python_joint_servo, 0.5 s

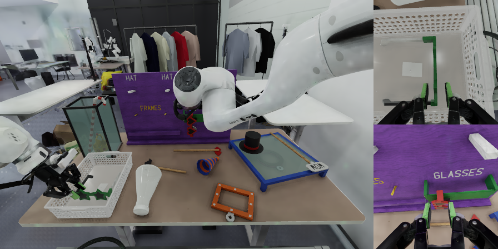R joints 7 11 34 -108 -73 142 92, 629 -18 254, 82 -2 -58, -3 -100 -1, 30. L joints -13 -23 31 -158 -22 129 122, 347 412 51, -1 -50 -87, -100 2 0, 30. Camera -74 -17 558, 88 2 -48, 1 -100 -4
right.servo_j([0.121, 0.199, 0.593, -1.880, -1.274, 2.472, 1.610])
right.gripper.move(0.030)
left.servo_j([-0.235, -0.397, 0.535, -2.760, -0.391, 2.247, 2.132])
left.gripper.move(0.030)

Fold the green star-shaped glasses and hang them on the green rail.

right.servo_j([0.118, 0.199, 0.595, -1.881, -1.272, 2.473, 1.610])
left.servo_j([-0.259, -0.366, 0.543, -2.768, -0.425, 2.280, 2.158])
